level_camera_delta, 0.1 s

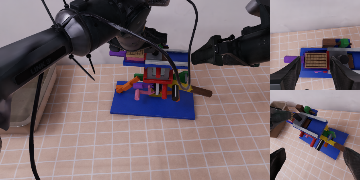R 162 310 379, -58 66 48, 81 41 42, 100. L -9 323 450, 7 76 64, 99 0 -10, 50. Camera 543, -2 73 68, 100 3 0

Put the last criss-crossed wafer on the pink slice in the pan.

R500500500500500500501 L499472497499500501501
